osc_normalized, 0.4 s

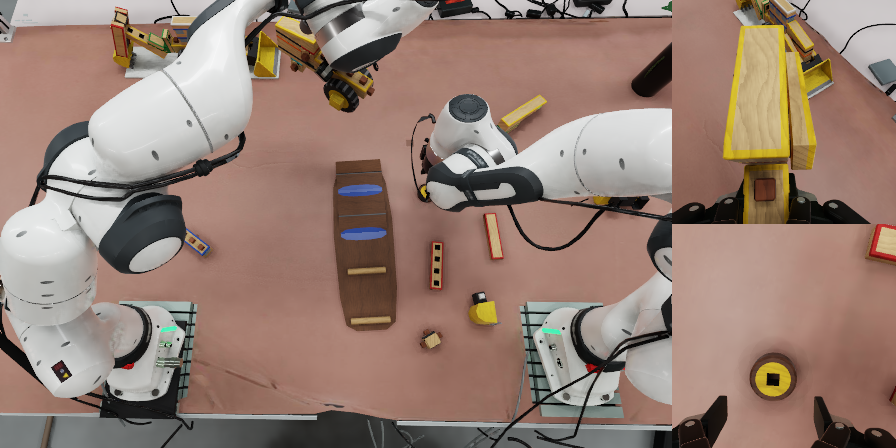R 384 -192 71, 0 0 -100, -97 -23 0, 74. L 539 69 350, 33 42 -85, 82 -58 3, 32. Camera -49 27 1057, 31 3 -95, 0 -100 -3

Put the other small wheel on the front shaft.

[0.008, -0.007, -0.163, 0.000, 0.004, -0.036, -0.65, 0.000, 0.000, 0.000, 0.000, 0.000, 0.000, 1.00]
